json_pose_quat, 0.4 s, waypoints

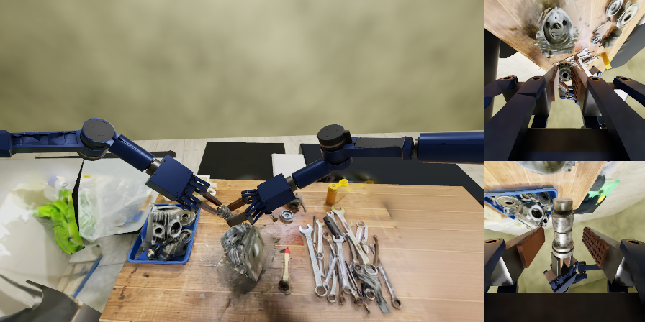R 425 36 221, -21 88 -43, -97 -12 23, 54. L 430 80 252, -8 -73 -68, 92 -32 24, 18. Base. Camera 16 -4 734, 79 1 -62, 0 -100 -1
{"right": {"position": [0.425, 0.036, 0.221], "rotation": [0.274, -0.590, 0.606, 0.459], "gripper": 0.054}, "left": {"position": [0.430, 0.080, 0.252], "rotation": [0.314, 0.773, 0.491, -0.251], "gripper": 0.018}, "base": [0.000, 0.000, 0.000]}

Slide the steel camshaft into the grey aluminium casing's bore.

{"right": {"position": [0.426, 0.026, 0.225], "rotation": [0.272, -0.590, 0.605, 0.460]}, "left": {"gripper": 0.000}}
